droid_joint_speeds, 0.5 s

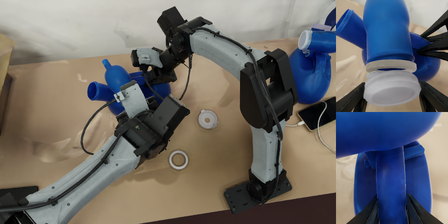R joints 12 118 95 -51 -40 -67, 415 -108 119, 7 67 -74, 100 -9 1, 32. L joints -63 111 90 -40 -45 -63, 313 -45 163, 78 2 -62, 14 -98 15, 62. Camera 3 1 803, 38 -17 -91, -36 -93 3

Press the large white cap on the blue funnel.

[0.00, -0.01, -0.02, -0.02, -0.01, 0.00, 1.00, 0.05, 0.01, 0.03, 0.03, -0.01, 0.05, 0.78]
